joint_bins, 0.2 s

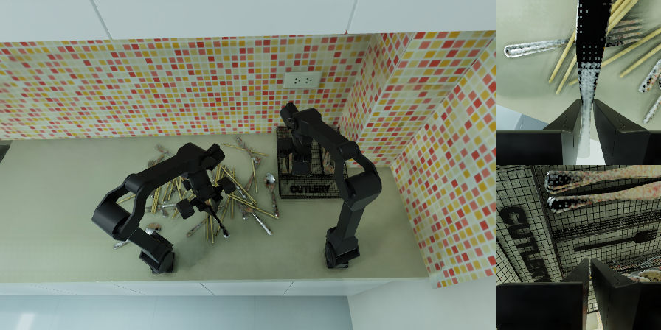R joints 19 102 79 -64 14 -61, 334 -210 102, 14 -21 -97, 97 -16 18, 2. L joints -34 88 59 -72 18 -66, 142 116 87, -33 -15 -93, 54 -84 -5, 9. Camera -192 -15 896, 54 1 -84, -2 -100 -3

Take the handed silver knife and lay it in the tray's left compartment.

147 96 99 149 103 179 107 120 161 174 126 113 100 2
